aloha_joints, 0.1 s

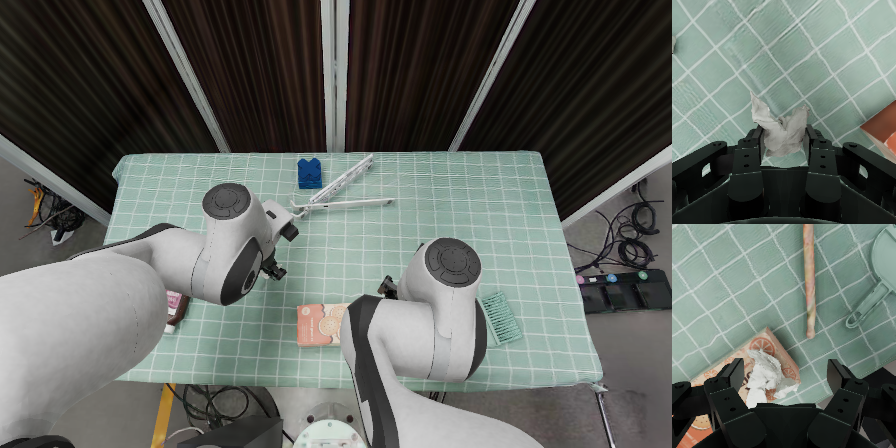R joints -28 -22 51 -162 29 144 -17, 342 -150 125, 0 0 -100, -53 -85 0, 74. L joints 5 5 -16 -148 3 152 -20, 434 158 83, -1 0 -100, -63 -78 1, 33. Camera 200 -11 881, 40 2 -92, 4 -100 0
[0.080, 0.086, -0.280, -2.581, 0.049, 2.657, -0.352, 0.39, -0.490, -0.392, 0.884, -2.829, 0.514, 2.509, -0.303, 0.87]

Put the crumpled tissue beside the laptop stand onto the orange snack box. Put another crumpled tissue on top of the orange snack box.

[0.041, 0.026, -0.317, -2.620, 0.015, 2.636, -0.403, 0.32, -0.577, -0.312, 0.880, -2.791, 0.434, 2.544, -0.334, 0.87]
